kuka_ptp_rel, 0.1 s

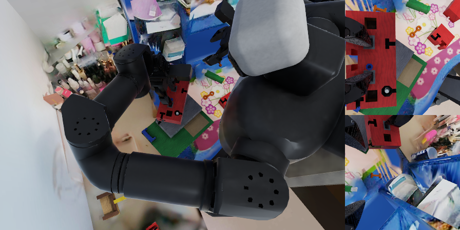R joints 28 -47 -25 -159 -123 63 -77, 269 -227 262, 57 8 -81, 17 -98 3, 92. L joints -96 23 -115 -104 15 3 -63, 308 -26 177, -28 -13 -95, -31 95 -3, 52. Camera 111 304 1000, 17 -30 -94, -86 -51 0

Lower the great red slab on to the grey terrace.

L: PTP_REL {A1 0.53, A2 -0.97, A3 0.61, A4 1.09, A5 -2.84, A6 -5.06, A7 -2.03}
L: GRIP(11.1)
